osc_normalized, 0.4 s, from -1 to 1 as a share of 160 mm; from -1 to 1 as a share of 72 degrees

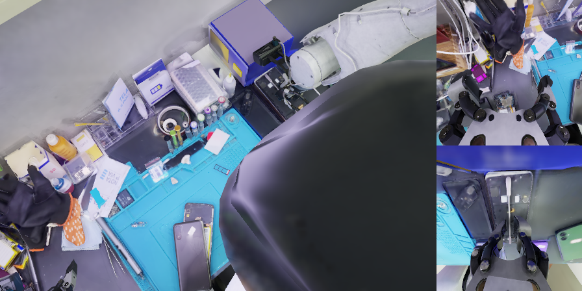R 377 -342 31, 20 -1 -98, -5 -100 0, 15. L 353 356 157, 78 -19 -59, -26 -97 -3, 120. Camera 159 64 906, 24 -19 -95, -63 -78 0

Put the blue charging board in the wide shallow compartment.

[-0.002, 0.004, 0.134, 0.000, 0.002, 0.002, 0.07, 0.000, 0.000, 0.000, 0.000, 0.000, 0.000, -1.00]
